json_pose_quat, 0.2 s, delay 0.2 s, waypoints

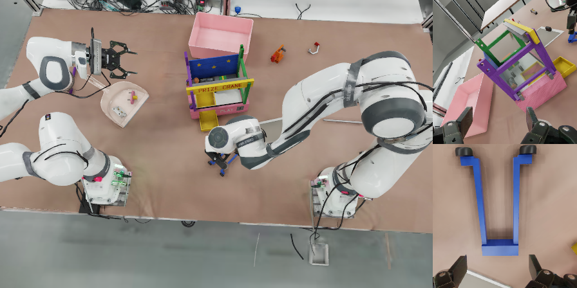R 133 -62 72, 24 -22 -95, 65 76 -1, 78. L 399 371 291, 22 -87 -44, -83 8 -55, 68. Camera -207 10 1090, 32 1 -95, 5 -100 1
{"right": {"position": [0.133, -0.062, 0.072], "rotation": [0.153, 0.339, 0.926, -0.063], "gripper": 0.078}, "left": {"position": [0.399, 0.371, 0.291], "rotation": [0.171, 0.461, -0.713, 0.500], "gripper": 0.068}}

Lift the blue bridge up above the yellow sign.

{"right": {"position": [0.137, -0.066, 0.056], "rotation": [0.156, 0.342, 0.925, -0.058]}, "left": {"rotation": [0.170, 0.460, -0.715, 0.498], "gripper": 0.069}}
